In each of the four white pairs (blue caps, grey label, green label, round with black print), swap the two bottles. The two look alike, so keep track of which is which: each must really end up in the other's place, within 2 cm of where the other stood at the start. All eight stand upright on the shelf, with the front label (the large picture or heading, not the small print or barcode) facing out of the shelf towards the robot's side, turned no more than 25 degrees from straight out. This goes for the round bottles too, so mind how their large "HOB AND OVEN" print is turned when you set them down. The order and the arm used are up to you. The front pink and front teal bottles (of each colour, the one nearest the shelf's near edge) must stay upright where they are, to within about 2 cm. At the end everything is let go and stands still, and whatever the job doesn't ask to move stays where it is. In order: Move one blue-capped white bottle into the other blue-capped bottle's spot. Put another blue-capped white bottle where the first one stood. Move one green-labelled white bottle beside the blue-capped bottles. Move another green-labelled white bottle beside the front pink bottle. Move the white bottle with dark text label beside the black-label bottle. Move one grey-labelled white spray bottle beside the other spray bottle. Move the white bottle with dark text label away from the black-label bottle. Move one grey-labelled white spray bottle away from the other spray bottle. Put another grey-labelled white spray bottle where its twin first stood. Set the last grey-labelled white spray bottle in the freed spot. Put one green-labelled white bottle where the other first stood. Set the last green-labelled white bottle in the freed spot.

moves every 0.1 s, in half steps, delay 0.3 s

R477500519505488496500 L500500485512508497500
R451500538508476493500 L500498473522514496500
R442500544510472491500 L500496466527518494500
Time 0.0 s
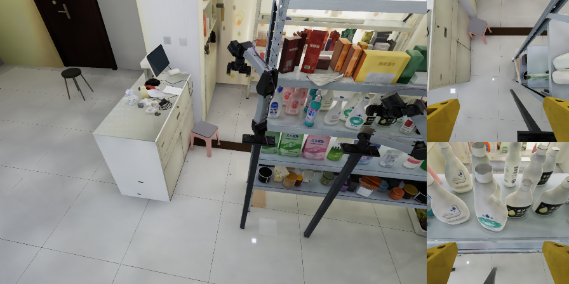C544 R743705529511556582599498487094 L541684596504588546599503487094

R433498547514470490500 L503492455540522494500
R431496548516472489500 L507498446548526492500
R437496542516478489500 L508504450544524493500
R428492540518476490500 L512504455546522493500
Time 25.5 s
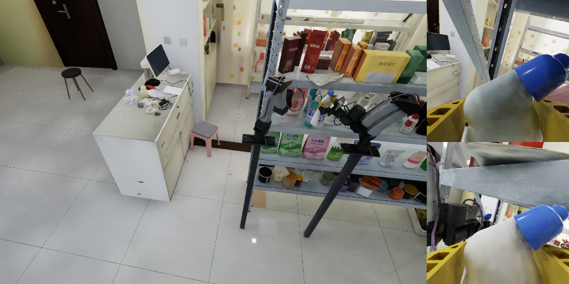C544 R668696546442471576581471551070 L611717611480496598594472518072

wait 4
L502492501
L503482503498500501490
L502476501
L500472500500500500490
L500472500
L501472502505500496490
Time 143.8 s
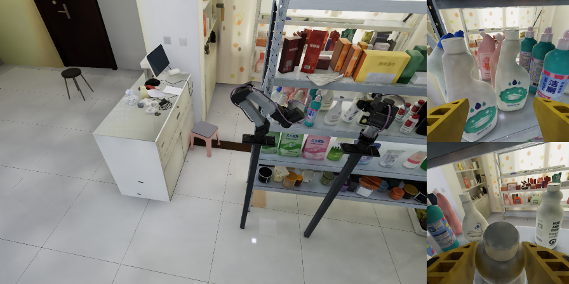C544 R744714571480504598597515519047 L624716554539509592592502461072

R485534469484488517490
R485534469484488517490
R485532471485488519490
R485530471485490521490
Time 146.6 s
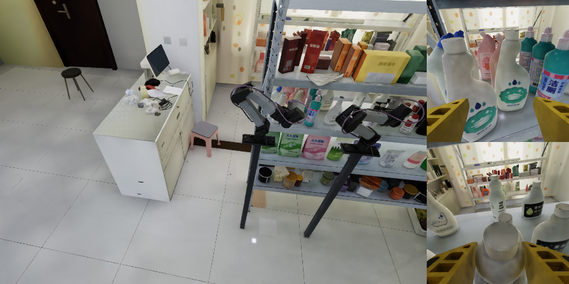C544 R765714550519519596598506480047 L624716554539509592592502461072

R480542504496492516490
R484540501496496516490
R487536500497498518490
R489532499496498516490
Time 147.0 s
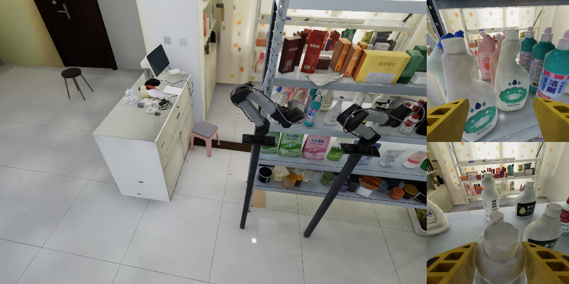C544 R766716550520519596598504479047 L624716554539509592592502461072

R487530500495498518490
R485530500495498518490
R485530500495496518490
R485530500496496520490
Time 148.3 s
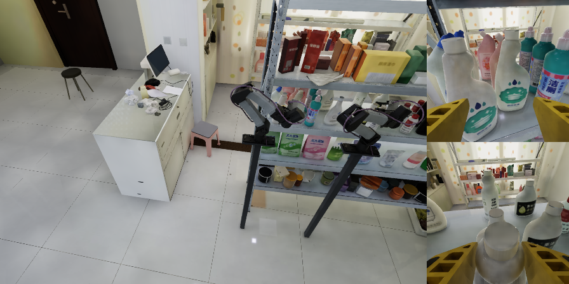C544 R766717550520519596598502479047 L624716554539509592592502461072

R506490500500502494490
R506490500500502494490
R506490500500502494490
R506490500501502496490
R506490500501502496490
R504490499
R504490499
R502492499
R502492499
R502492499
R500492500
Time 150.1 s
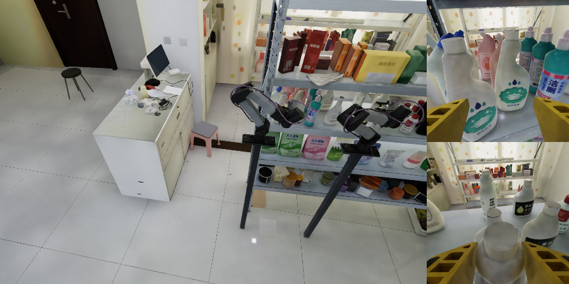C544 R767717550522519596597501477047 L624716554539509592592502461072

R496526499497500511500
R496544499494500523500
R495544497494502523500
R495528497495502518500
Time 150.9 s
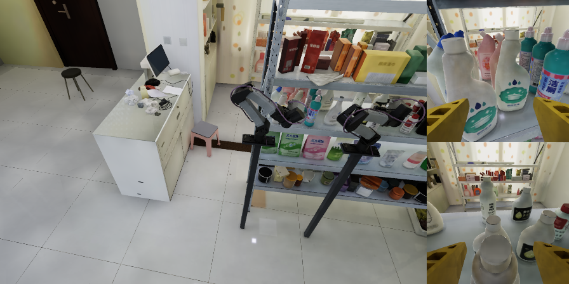C544 R767714550522517596598498478074 L624716554539509592592502461072

R502486499
R493486492501498498500
R485484484501494498500
R486488475500498500500
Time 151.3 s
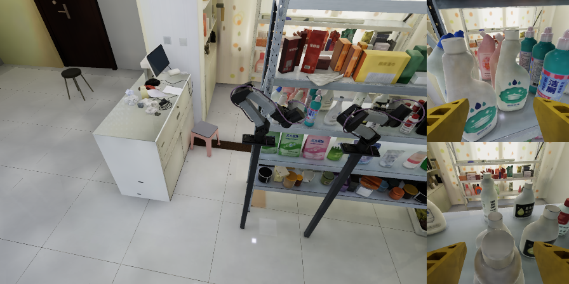C544 R766715550521518596598501478074 L624716554539509592592502461072

R488494468499502504500
R490506472492514515500
R489518476488524522500
R484518482484530524500
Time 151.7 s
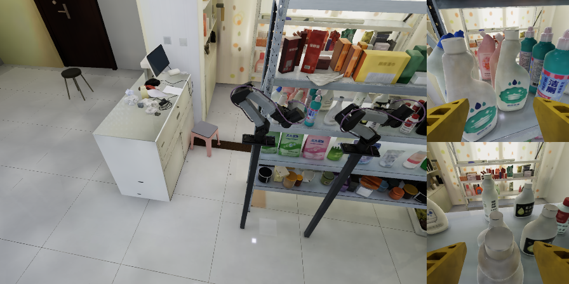C544 R766714546522519596597503477074 L624716554539509592592502461072

R487520483482536524500
R489516484484532524500
R492514481485532521500
R498516480487530519500
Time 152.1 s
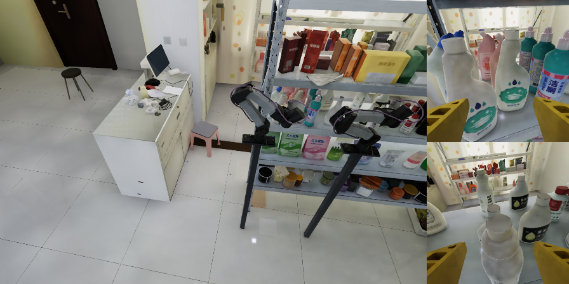C544 R763715544530525592594508467074 L624716554539509592592502461072

R494514481488528516500
R495510483489524514500
R495508483489524512500
R495504483491522511500
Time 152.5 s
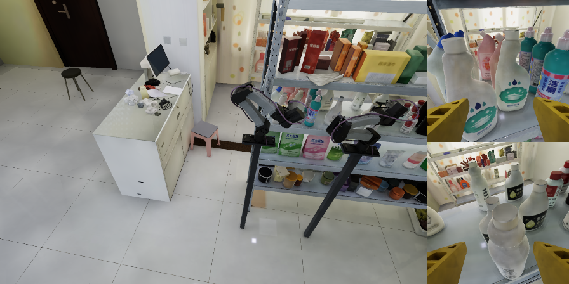C544 R760717543537533587589514457074 L624716554539509592592502461072

R493504483492522509500
R495502483494520508500
R495500485496520507500
R498498486496520507500
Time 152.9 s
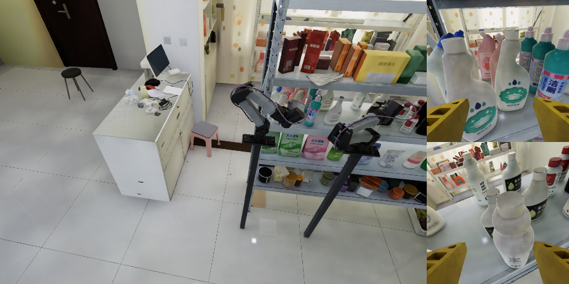C544 R757718542539540583585517451074 L624716554539509592592502461072

R497496488498518507500
R495494491500518506500
R497492490502518506500
R493492496504514507500
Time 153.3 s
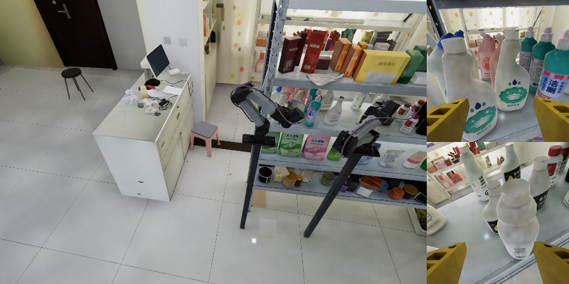C544 R753720542538544581583521449074 L624716554539509592592502461072

R496494499506514507500
R494498508507512504500
R492502515509510502500
R495502518511510501500
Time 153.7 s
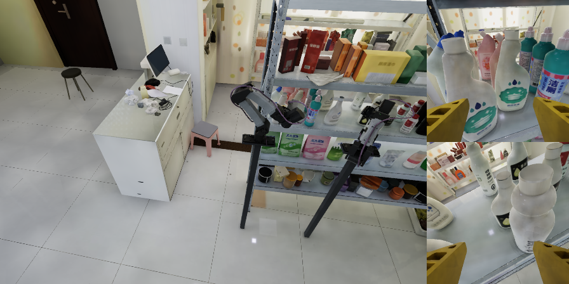C544 R749721543534547582583526450074 L624716554539509592592502461072

R502500520512514499500
R503492524518514497500
R498488528519512494500
R492486529521512492500
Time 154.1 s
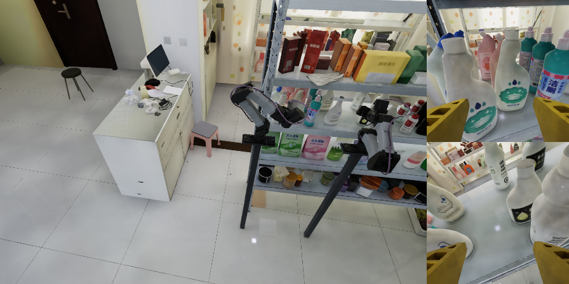C544 R742723546526547584586528457074 L624716554539509592592502461072

R490484530522512491500
R486480531526512488500
R486476531530516487500
R501474523526518490500
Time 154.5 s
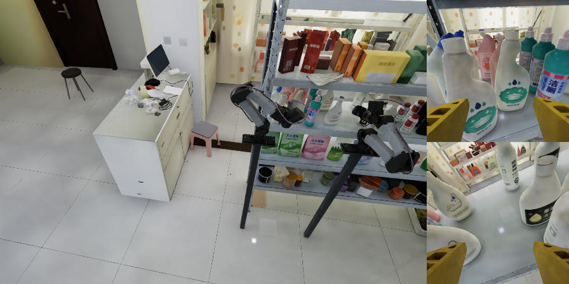C544 R735723550520542588590528466074 L624716554539509592592502461072

R499478517523514493500
R503480512517514495500
R493488511513506494500
R488496510509502495500
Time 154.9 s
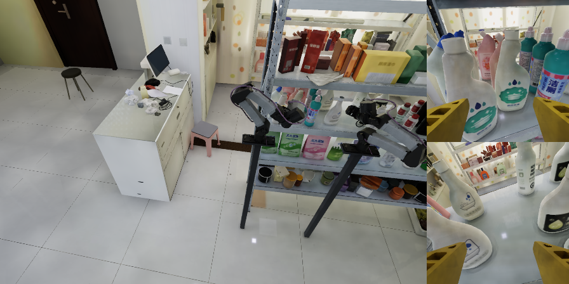C544 R730722554520534592592526470074 L624716554539509592592502461072

R494498508507504496500
R495498506507504496500
R493498506507502496500
R493500506507502496500
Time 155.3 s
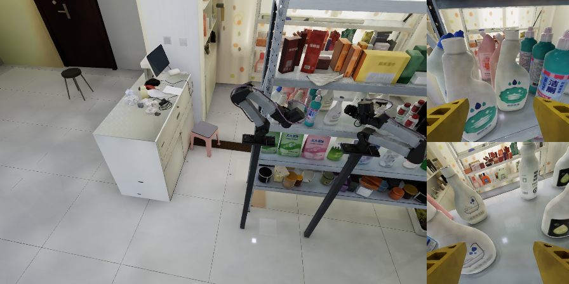C544 R726722555518531593593525474074 L624716554539509592592502461072

R493500506505502494500
R499500504505504494500
R506498505505506496500
R509496503506508498500
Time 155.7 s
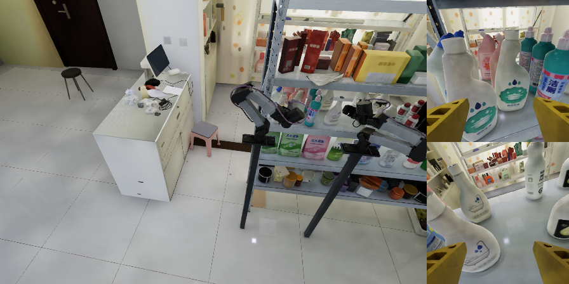C544 R724722556515530594594524478074 L624716554539509592592502461072

R511496503506508498500
R511498503505508496500
R511498503505508496500
R509498502503506497500
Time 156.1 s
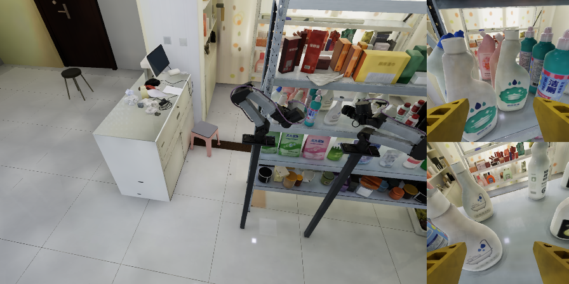C544 R723722556514530594595524478074 L624716554539509592592502461072

R506496500
R504498501
hold
hold
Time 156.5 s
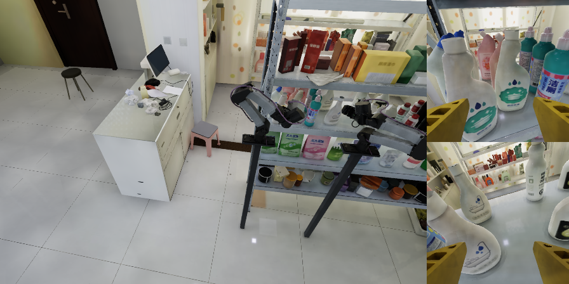C544 R724722556517528594594523476074 L624716554539509592592502461072

hold
hold
R482484510513504494490
R466464520526508488490
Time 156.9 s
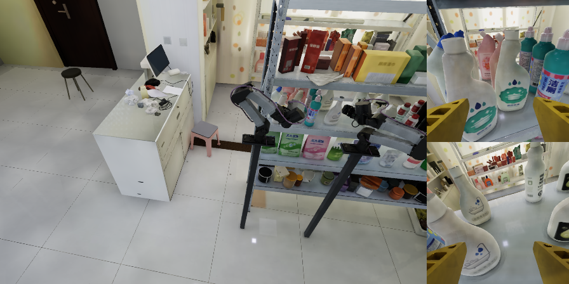C544 R724721556517528595594523476074 L624716554539509592592502461072

R452464522526506484494
R454462522525506486500
R464458519525508493500
R468458518524508495500
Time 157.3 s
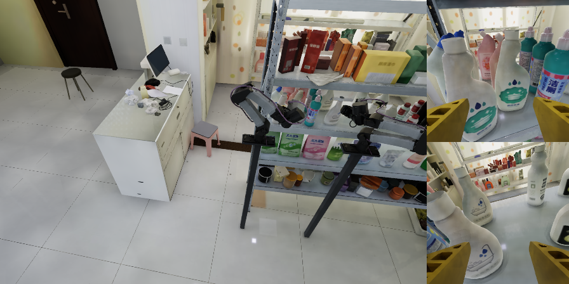C544 R719722558518523596596515478065 L624716554539509592592502461072

R472460519521510494500
R473460521519510494500
R480458523518510497500
R483454522517510501500
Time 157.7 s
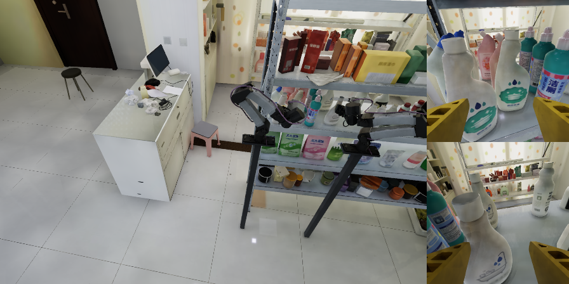C544 R713719562522513597597508476064 L624716554539509592592502461072

R488450522516510504500
R490450524516510504500
R491450528516512504500
R493454527513512502500
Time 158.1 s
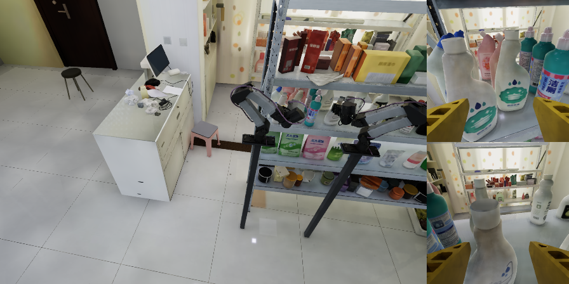C544 R710717565527507596596501472064 L624716554539509592592502461072

R493454527513512502500
R495454525513510502500
R496466522511510501500
R499478519508510500500
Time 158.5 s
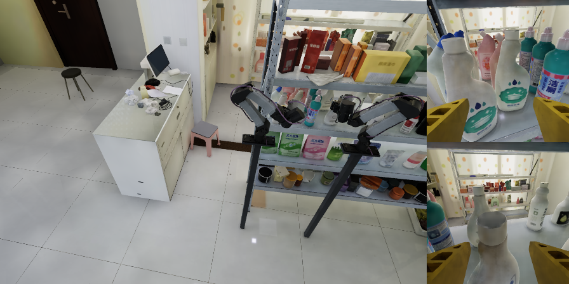C544 R709714568534503594594498466064 L624716554539509592592502461072

R498480515506506500500
R497480511506504505500
R494476508506500507500
R493480506506500507500
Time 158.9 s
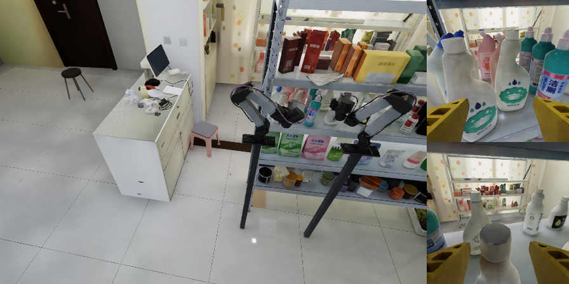C544 R710713570539500592592495461064 L624716554539509592592502461072

R493482506506498505500
R493484506506498505500
R493488506
R493492506
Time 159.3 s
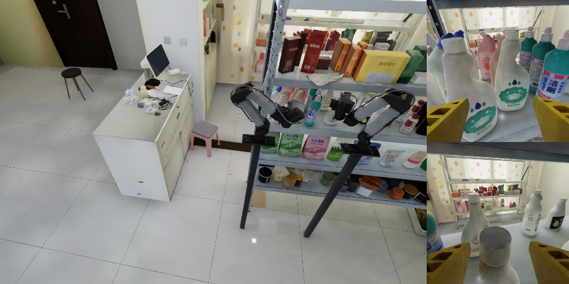C544 R710712571540499592592497460064 L624716554539509592592502461072

R495498504
R497502503
R496502501
hold
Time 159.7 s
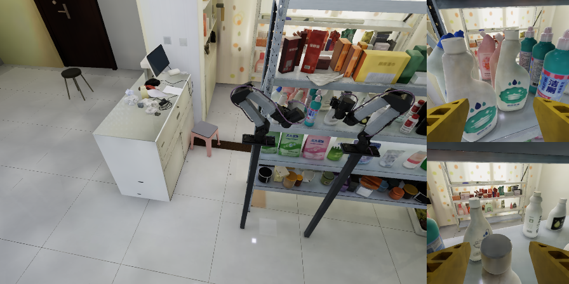C544 R710710571540498591591499460064 L624716554539509592592502461072

R498502501498498501460
R498502501498500501460
R500502500500500500463
R502500499500500500480
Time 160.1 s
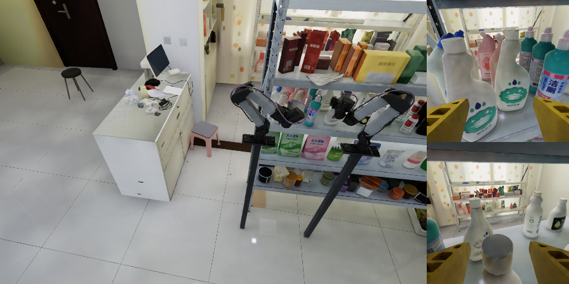C544 R709710571540498592592499460046 L624716554539509592592502461072

R501500498501500502481
R501500498501500502481
hold
hold
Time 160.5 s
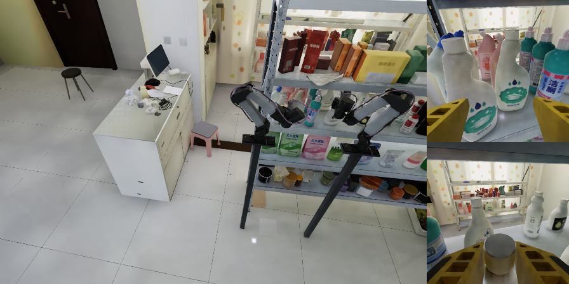C544 R709710572539499592592498461029 L624716554539509592592502461072

hold
hold
R498490501508490500490
R493480504516478499490
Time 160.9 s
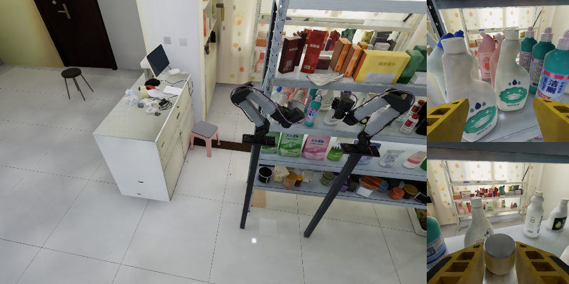C544 R709710571539499592592498461029 L624716554539509592592502461072

R500480506518480497490
R504482507515488495490
R504482505512494497490
R501484502510496497490
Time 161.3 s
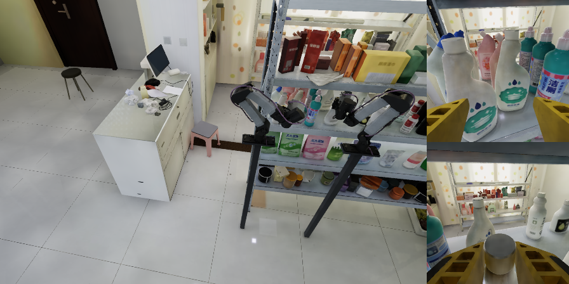C544 R709710572534496594594499466029 L624716554539509592592502461072

R499484502508496500490
R499484502508496500490
R499486502507496502490
R498486501507496502490
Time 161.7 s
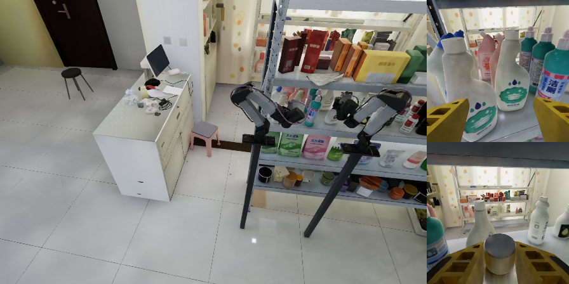C544 R710710572533493594594497467029 L624716554539509592592502461072

R498486501507496504490
R498486501507498504490
R498486501506498505490
R498488499506498507490
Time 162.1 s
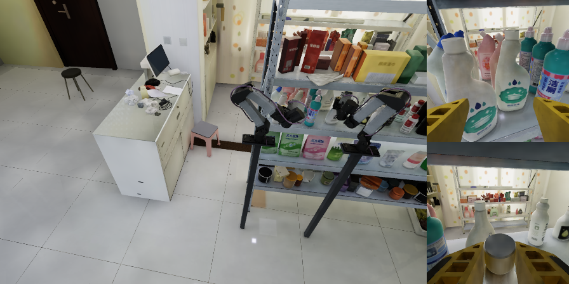C544 R710710572532492594595496468029 L624716554539509592592502461072

R499488498506498507490
R500488500506500507490
R500490500504500505490
R502490499504500505490
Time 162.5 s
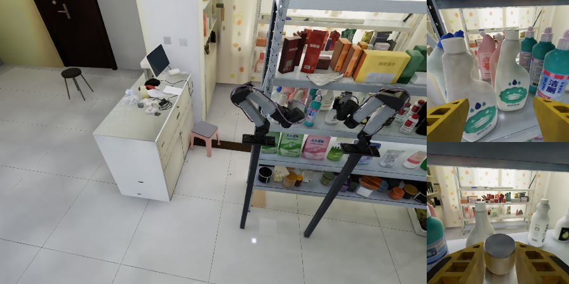C544 R710710573532491595595496468029 L624716554539509592592502461072

R500490500504500505490
R500492500
R500494500
R500496500
R500496500
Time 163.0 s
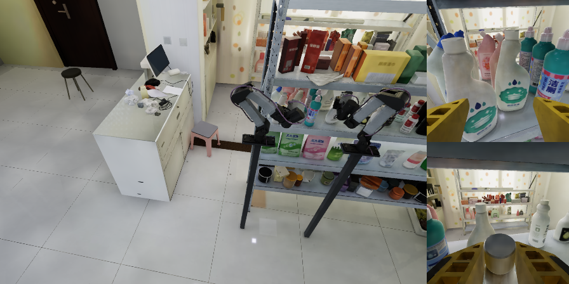C544 R710709572531491594595497468029 L624716554539509592592502461072

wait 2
R503490516507490502490
R505482530512480505490
R518472540517476501490
R523472541518474499490
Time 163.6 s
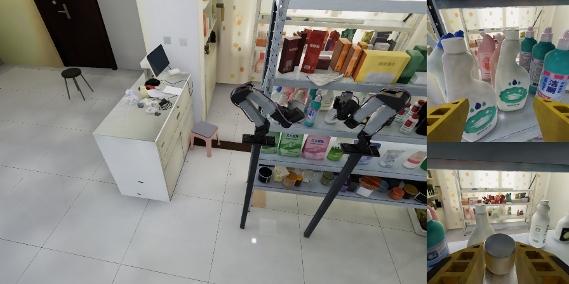C544 R710708573531490595595498469029 L624716554539509592592502461072

R527478542516472491490
R500500500500500500490
R500500500500500500490
R474506483
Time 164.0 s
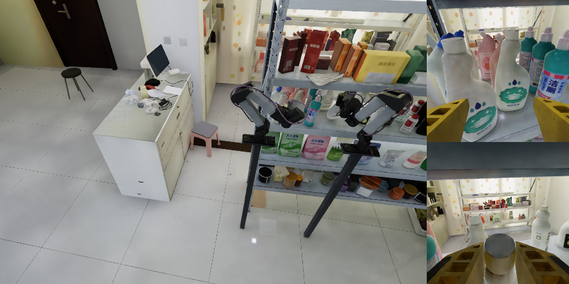C544 R714705577528485595596502472029 L624716554539509592592502461072

R492500494
R512500497500506500490
R510500497500506500490
R508500498
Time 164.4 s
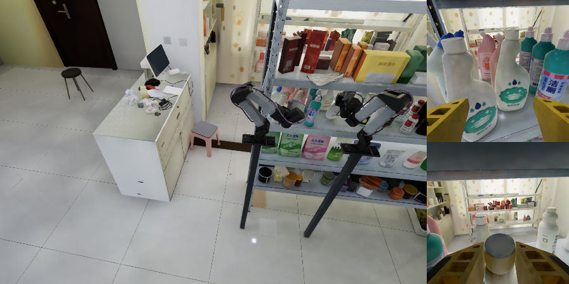C544 R714705577526485595597501474029 L624716554539509592592502461072

R508500498
R508498498
R506498498
R504498499
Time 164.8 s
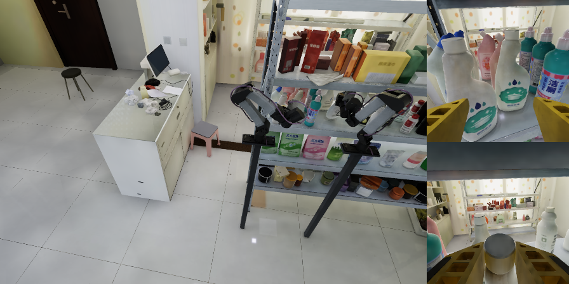C544 R714705577527485595596502473029 L624716554539509592592502461072

hold
hold
hold
hold
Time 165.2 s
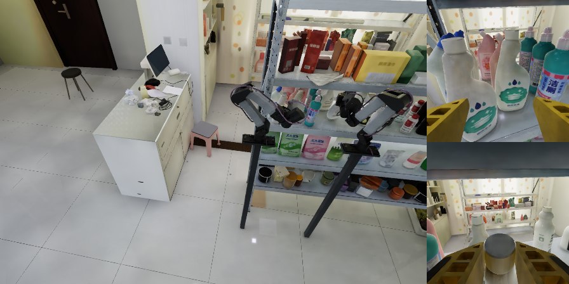C544 R715706577528485595596501471029 L624716554539509592592502461072

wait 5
R503506503501496502490
R507514508501490504490
R508520514501488502490
R503524518498484501490
R502508522502478501490
R504488526508474506490
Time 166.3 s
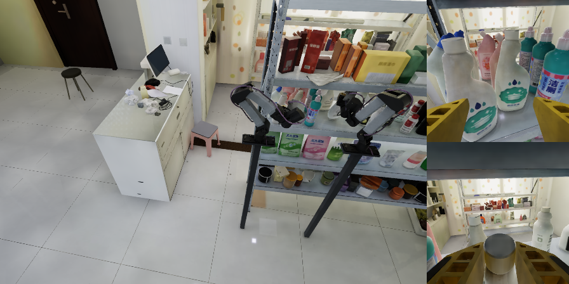C544 R717707578529485595596501471029 L624716554539509592592502461072

R513470538512472507490
R516460547514470504490
R522466554511470501490
R521474558508468498490
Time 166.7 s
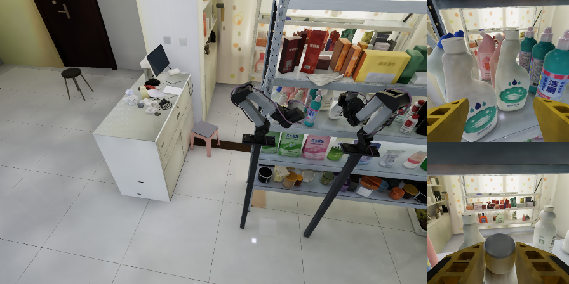C544 R722707582524484596597502476029 L624716554539509592592502461072

R520486559501468498490
R520496561496468495490
R528492560497472497490
R537484560497476497490
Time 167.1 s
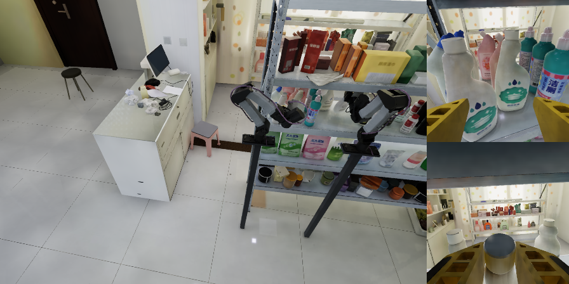C544 R732703589518478596598502482029 L624716554539509592592502461072

R519488544498482499490
R505498525498488501490
R497514511497496503490
R494532508491498505490
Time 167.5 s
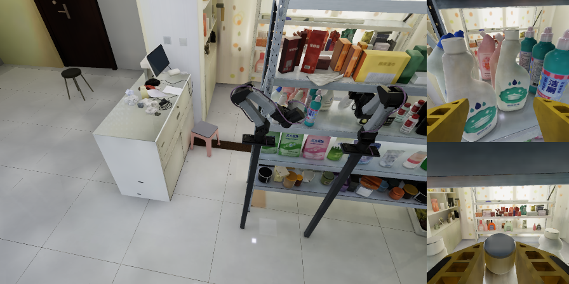C544 R741700597511477597599499489029 L624716554539509592592502461072

R497536503491500505490
R496550501483500505490
R494564502479500506490
R492568502475498505490
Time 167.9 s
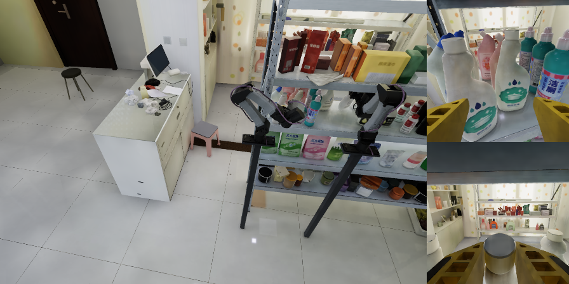C544 R740704598508481598600499492029 L624716554539509592592502461072

R491572505473498506490
R490564503475498505490
R493554504476500505490
R493552504476500505490
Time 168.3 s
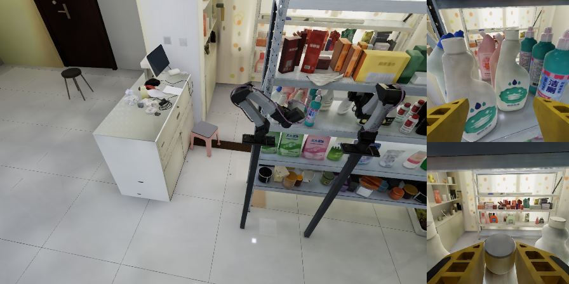C544 R740709598508487599600499492029 L624716554539509592592502461072

R493552504476500505490
R493552504476498505490
R493552504476498505490
R495552504476500505490
R495552504476500505490
R495550504476500505490
R495526504488498503490
R493500506498496501490
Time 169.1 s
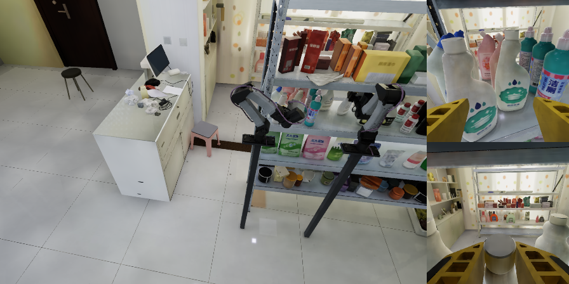C544 R740710598508487599600499492029 L624716554539509592592502461072

R495500506
R495500506
R495500506
R495500506
